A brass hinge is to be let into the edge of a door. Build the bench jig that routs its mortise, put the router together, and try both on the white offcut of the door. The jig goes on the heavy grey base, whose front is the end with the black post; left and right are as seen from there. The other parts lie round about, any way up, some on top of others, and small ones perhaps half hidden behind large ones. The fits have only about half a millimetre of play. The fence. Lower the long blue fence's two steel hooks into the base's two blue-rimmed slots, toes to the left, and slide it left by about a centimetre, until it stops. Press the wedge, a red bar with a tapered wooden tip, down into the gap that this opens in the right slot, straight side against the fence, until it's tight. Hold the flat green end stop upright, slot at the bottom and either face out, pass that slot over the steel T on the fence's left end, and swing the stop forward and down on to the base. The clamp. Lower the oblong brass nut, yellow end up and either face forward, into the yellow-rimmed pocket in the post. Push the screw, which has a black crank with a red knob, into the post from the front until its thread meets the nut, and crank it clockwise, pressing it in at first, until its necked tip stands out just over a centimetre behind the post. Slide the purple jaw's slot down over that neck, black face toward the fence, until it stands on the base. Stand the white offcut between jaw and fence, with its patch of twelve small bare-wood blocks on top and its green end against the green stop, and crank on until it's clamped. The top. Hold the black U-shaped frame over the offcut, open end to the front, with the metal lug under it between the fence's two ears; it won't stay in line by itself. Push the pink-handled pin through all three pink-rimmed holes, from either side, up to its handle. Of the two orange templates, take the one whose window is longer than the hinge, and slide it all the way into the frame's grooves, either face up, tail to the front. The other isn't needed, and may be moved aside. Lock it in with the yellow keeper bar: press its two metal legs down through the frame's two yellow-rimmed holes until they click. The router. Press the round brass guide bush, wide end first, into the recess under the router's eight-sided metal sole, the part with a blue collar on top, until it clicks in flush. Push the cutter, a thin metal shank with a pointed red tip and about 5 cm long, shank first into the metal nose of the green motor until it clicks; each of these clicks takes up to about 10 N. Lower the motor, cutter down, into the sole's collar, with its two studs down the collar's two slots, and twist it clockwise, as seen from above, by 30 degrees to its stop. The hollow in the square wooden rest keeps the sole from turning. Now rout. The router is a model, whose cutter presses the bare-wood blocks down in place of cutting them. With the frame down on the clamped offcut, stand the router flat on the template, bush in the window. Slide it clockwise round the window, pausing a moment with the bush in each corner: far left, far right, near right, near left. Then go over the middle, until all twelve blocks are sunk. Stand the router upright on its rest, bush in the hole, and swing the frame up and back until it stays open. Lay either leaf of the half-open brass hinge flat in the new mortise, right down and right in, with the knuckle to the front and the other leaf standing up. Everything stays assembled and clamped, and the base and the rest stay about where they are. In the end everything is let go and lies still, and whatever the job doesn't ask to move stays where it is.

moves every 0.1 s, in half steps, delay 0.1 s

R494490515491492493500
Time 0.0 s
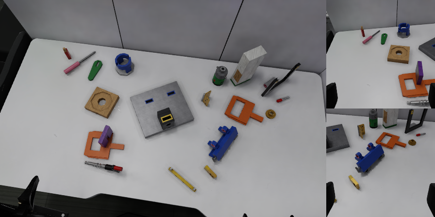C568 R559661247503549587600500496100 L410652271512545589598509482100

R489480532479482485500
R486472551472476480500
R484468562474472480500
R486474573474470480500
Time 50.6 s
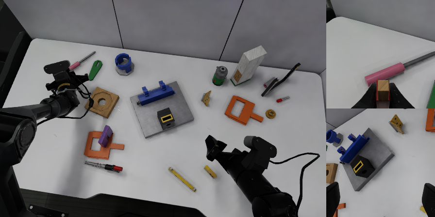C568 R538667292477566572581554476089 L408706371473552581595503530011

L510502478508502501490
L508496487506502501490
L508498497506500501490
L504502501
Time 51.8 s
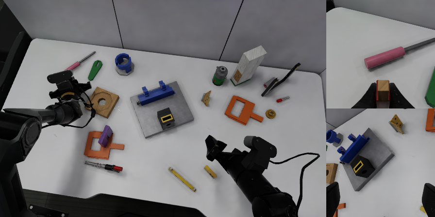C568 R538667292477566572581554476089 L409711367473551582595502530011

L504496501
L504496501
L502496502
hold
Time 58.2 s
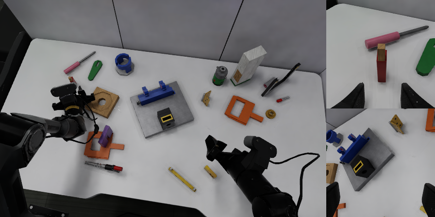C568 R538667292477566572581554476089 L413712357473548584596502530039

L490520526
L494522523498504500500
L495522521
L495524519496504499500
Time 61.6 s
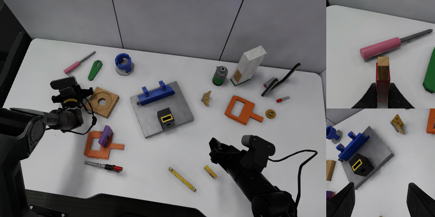C568 R537667293476567571585550482049 L411714365476547585597502526011

R472496505501470480493 L553452491503524508490
R472496505501470482500 L567458489504530510490
R470496505501468480500 L576458483506534509490
R472496503501472484500 L566462485506530509490
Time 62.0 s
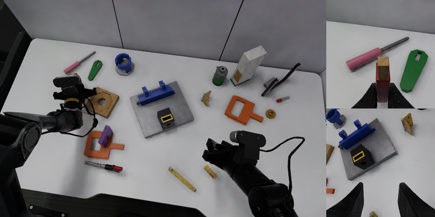C568 R533667294473569567592539497036 L419707363486545588599506513011

R472496503501472484500 L570458482508532509490
R470498503503468481500 L574454479510534511490
R472496503503472483500 L564456481510530509490
R472496501503470483500 L569456476512532508490
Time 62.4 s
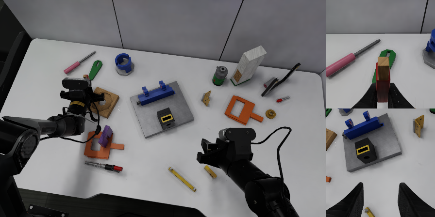C568 R529667294470571563595529512036 L429703360500543590599510495011

R470496501503468483500 L572454472513534508490
R472496501502470486500 L564458473512530508490
R470496501504470485500 L568456468512532508490
R468496501504468485500 L569454464513534508490
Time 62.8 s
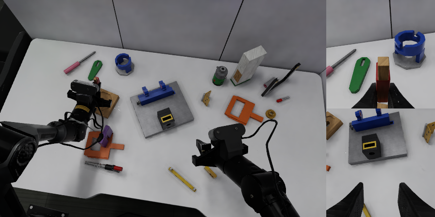C568 R526667295466573560594521528036 L440698355514540591597515479011

R472496501504470487500 L561458465511530506490
R469496499504468485500 L564460461513530506490
R467496499504466485500 L567458454513532506490
R469494499504470487500 L560462457513530504490
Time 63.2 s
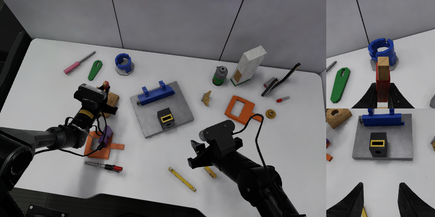C568 R522666295463574556589512543036 L449694349527537589591519464011

R469496499504470487500 L559462454513532504490
R467496497506468487500 L562460449513534506490
R469496497504470489500 L557464452511530504490
R469494497506468489500 L558464446513532504490
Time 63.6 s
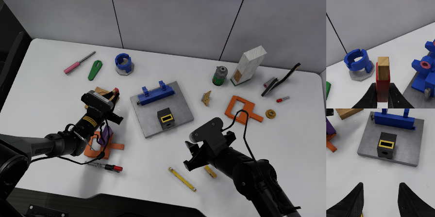C568 R518666296460575552582504557036 L459690341542534584583524449011

R467494497506466489500 L557464440513534504490
R469494497506468489500 L551466443513530504490
R467496495506468489500 L551466439512532502490
R466496493506468489500 L551468432512534502490
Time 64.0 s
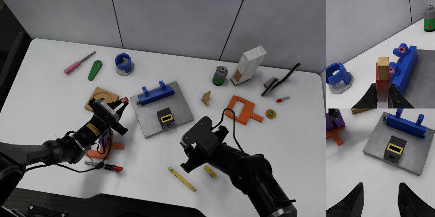C568 R514666296457576548571496570036 L467687332555532577572528437011

R469496495505470491500 L544470438512530502490
R468494493507468491500 L545470432512532502490
R466494493507466491500 L544470426512534502490
R468494493507468491500 L539470431510530500490
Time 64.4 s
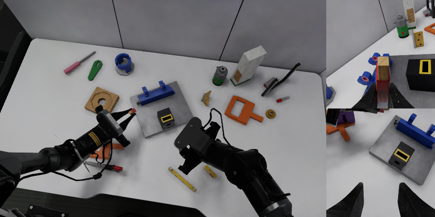C568 R510666296454577544558489581036 L474684322567530568560532427011

R466496493507468493500 L538472425510532500490
R466496492507466493500 L535474421512534500490
R468496493507468493500 L530476426512532500490
R466494492507468493500 L529476422512532500490
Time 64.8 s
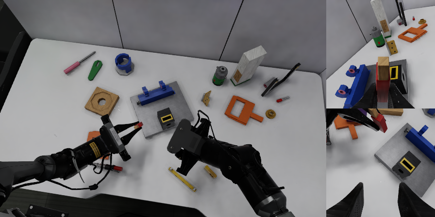C568 R506666295451578539543483589036 L479682310578528556545536418011

R466494492507466493500 L527476418512532500490
R468494491507468493500 L524476423510530498490
R463494488509464494500 L516480449508520499490
R459494487511458494500 L510484474506510497490
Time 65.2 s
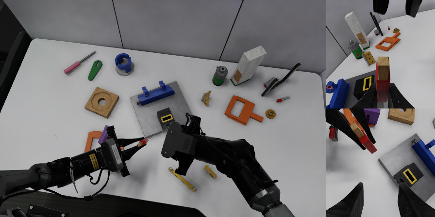C568 R502666295448578534526476594036 L483680297586527543531540413011

R457494485513454492500 L505488491504504497490
R455494485513452492500 L504488497
R459494485513454494500 L502488498
R463494486512460496500 L502488500
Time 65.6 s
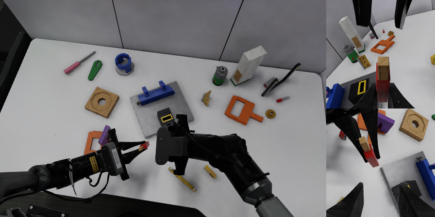C568 R496665294444578528503468595036 L484679296588526540528540413011

R467494485508466499500 L502490500
R476494488504478499500 L502494500
R478494488504480499500
R478494488504478499500
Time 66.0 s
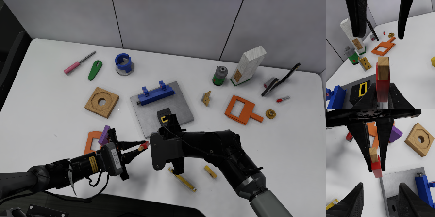C568 R492665293442578523487463592036 L484678295588525540528541413011

R475494486506476499500
R473494486506474499500
R480494487504482499500
R486494490500488500500
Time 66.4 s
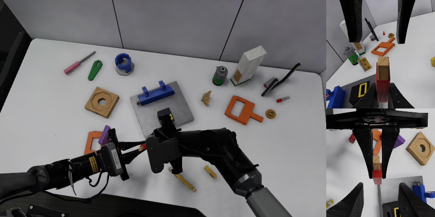C568 R489665292440578520476459588036 L484678295588525540528541413011

R490496491498494500500
R490496491
R492496491
R492496491
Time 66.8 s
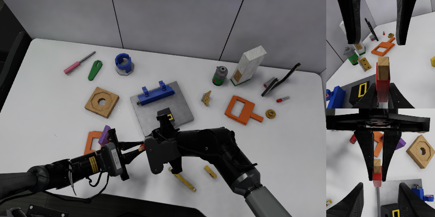C568 R489665292440578519474459587036 L484678295588525540528541413011

R493496495
R495498497
hold
hold
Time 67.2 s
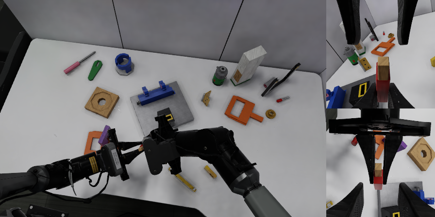C568 R488664291440578517473459587036 L484678295588525540528541413011

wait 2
R492510499500498502500
R486520500501498504500
R488520502
R488522504
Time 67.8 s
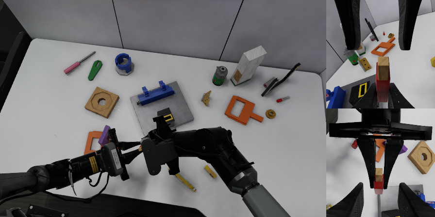C568 R486665291438577516472459587036 L484678295588525540528541413011

R490522504
R490522504500500500500
R492522503
R492522503
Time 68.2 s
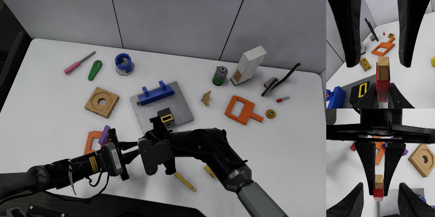C568 R484668291438576516472459587036 L484678295588525540528541413011

R492522503
R494518503
R496514503
R498512502
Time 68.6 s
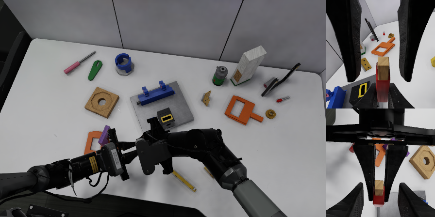C568 R483670292437576515472459587036 L484678295588525540528541413011

R500510502
R502508502
R502508502
R502508502
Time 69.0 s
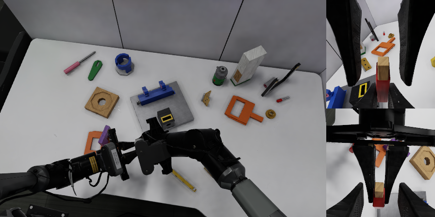C568 R482670292437576515472459587036 L484678295588525540528541413011

R502506502
R502504500
hold
hold
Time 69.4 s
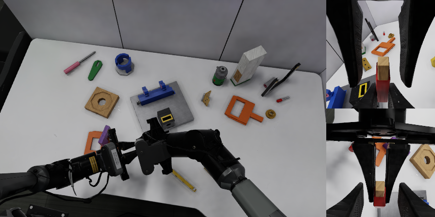C568 R482671292438577516472459587036 L484678295588525540528541413011

R500500500500500502464
R500500500500500502464
R500500500500500500480
R502498502500500500490
